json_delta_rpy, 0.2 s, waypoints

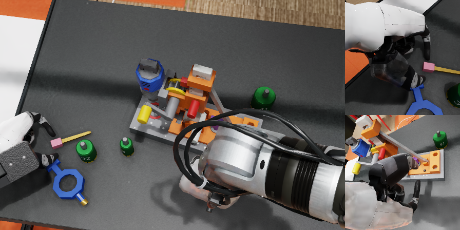R 312 -100 130, 73 -24 -63, -59 23 -77, 28, tips 10 83 183, 0 126 182, -11 82 116, -28 85 117, -46 87 119. L 334 227 10, 19 -51 -84, -93 -37 1, 34, tips 6 -76 185, -4 -128 181, -16 -84 118, -33 -83 117, -51 -87 118. Camera 93 -33 765, 40 6 -91, 14 -99 0

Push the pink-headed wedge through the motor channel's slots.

{"right": {"position": {"x": 0.0, "y": 0.5, "z": -0.3}, "rotation": {"roll": 0.1, "pitch": 0.3, "yaw": 0.0}, "grip": 0.36, "thumb": {"thumb_x": -0.1, "thumb_y": 1.4, "thumb_z": -0.4}, "index": {"index_x": 0.0, "index_y": -1.3, "index_z": -0.3}}, "left": {"position": {"x": -0.1, "y": -4.2, "z": -4.5}, "rotation": {"roll": -0.2, "pitch": -0.1, "yaw": -0.1}, "grip": 0.00, "thumb": {"thumb_x": 0.0, "thumb_y": -10.7, "thumb_z": -3.4}, "index": {"index_x": 0.0, "index_y": 9.9, "index_z": -3.2}, "middle": {"middle_x": 0.0, "middle_y": 0.0, "middle_z": -0.2}}}
